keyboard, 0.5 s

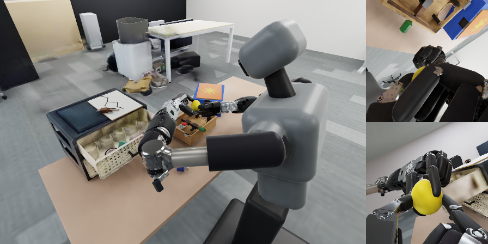R 55 445 721, -80 -26 -55, -60 43 67, 36, tips 23 17 162, 9 64 151, -2 34 79, -16 33 80, -26 24 71. L 59 449 724, 67 57 48, -19 -49 85, 34, tips -23 17 163, -10 62 148, 2 34 81, 17 33 81, 27 23 72. Camera 679, 0 59 81, 100 0 0

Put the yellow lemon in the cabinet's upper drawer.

R> z28 L> f1 x34
